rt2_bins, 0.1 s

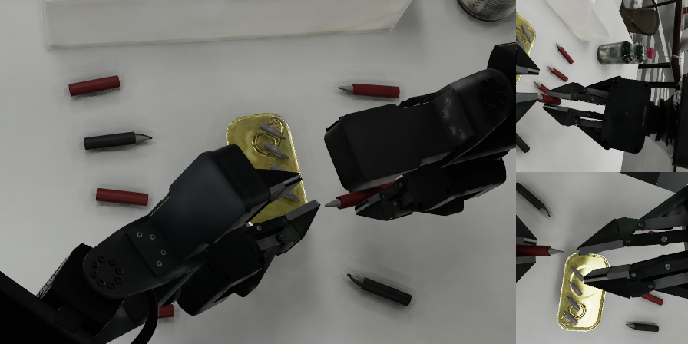R 432 -79 84, -1 28 -96, 96 26 7, 11. L 417 -1 108, 44 -79 -42, -87 -49 0, 19. Camera 179 175 856, 33 -19 -93, -8 -98 17

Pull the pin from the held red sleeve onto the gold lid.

0 130 129 129 133 127 137 255 128 124 130 128 128 128 213
